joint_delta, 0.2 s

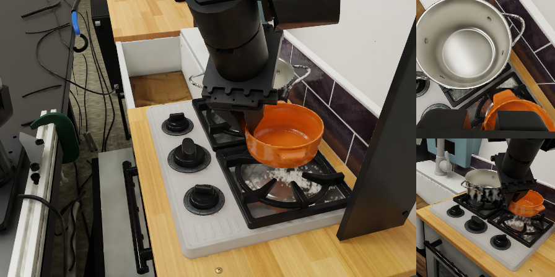R joints -25 100 79 -57 -30 -80, 346 -105 77, 37 38 -85, 83 -55 11, 4. Camera 210 -445 343, 19 77 -61, 97 -24 0

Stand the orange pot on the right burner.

R495514473524499506496
